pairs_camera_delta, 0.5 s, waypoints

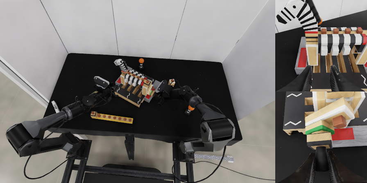R 121 27 934, -56 8 83, 54 -72 43, 17. L -132 -32 861, 48 -42 77, 85 46 -27, 25. Camera 922, 2 -50 -87

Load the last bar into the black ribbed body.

R: grip=-17 | L: position x=-188 y=+91 z=+28 rotation rx=-12.4 ry=-14.8 rz=-16.7 grip=-1
